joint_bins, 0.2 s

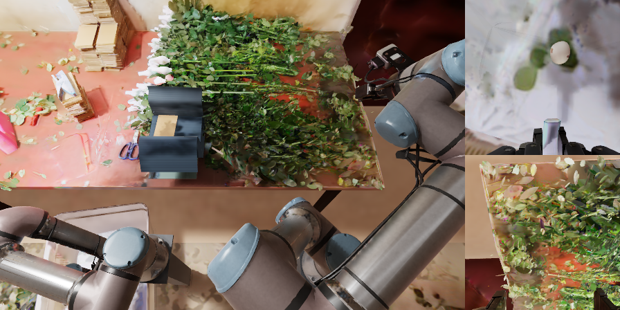R joints 45 -127 110 -95 -70 -40, 378 -365 1214, 50 -1 -87, 1 100 -1, 88. L joints 166 5 118 -223 -80 -43, -89 693 346, -13 21 -97, -86 -51 0, 18. Camera -127 3 1795, 47 2 -88, 4 -100 0

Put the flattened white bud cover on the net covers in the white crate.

128 128 128 128 128 128 255 129 144 107 133 128 129 0
